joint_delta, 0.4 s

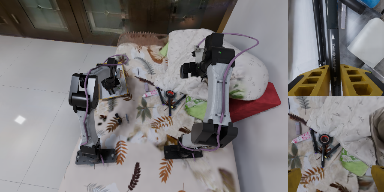R joints -12 78 98 -82 -6 -10, 283 -275 317, 48 0 -88, -1 -100 0, 94. L joints -11 117 83 -43 -10 -34, 427 172 42, 25 13 -96, 40 -91 -2, 14. Camera -179 -8 868, 54 -3 -84, -5 -100 0

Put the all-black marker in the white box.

L506498493518502508495
